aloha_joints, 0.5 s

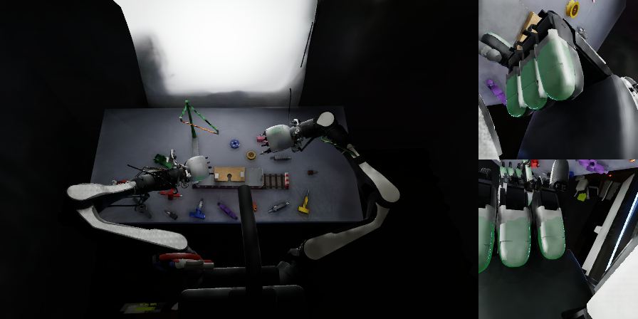R joints -1 -55 76 -120 73 15, 417 -158 221, -21 -6 -98, 8 -100 4, 92, tips 24 128 69, 29 8 81, 15 70 -3, 30 67 -19, 44 66 -31. L joints 40 -41 42 51 -20 49, 359 182 100, 23 18 -96, 43 -90 -7, 8, tips 9 -91 83, 7 -56 86, 16 -80 19, 36 -79 13, 54 -79 7. Camera -132 25 1203, 46 -3 -89, -1 -100 2
[0.706, -0.720, 0.735, 0.888, -0.357, 0.851, 0.08, 0.009, -0.091, 0.083, 0.007, -0.056, 0.086, 0.016, -0.080, 0.019, 0.036, -0.079, 0.013, 0.054, -0.079, 0.007, -0.019, -0.964, 1.331, -2.097, 1.277, 0.263, 0.95, 0.024, 0.128, 0.069, 0.029, 0.008, 0.081, 0.015, 0.070, -0.003, 0.030, 0.067, -0.019, 0.044, 0.066, -0.031]

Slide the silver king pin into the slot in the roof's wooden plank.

[0.581, -0.932, 0.642, 1.349, -0.331, 0.639, 0.00, 0.009, -0.091, 0.083, 0.007, -0.055, 0.086, 0.016, -0.080, 0.019, 0.036, -0.079, 0.013, 0.054, -0.079, 0.007, -0.019, -0.964, 1.331, -2.097, 1.277, 0.263, 0.93, 0.024, 0.128, 0.069, 0.029, 0.008, 0.081, 0.015, 0.070, -0.003, 0.030, 0.067, -0.019, 0.044, 0.066, -0.031]
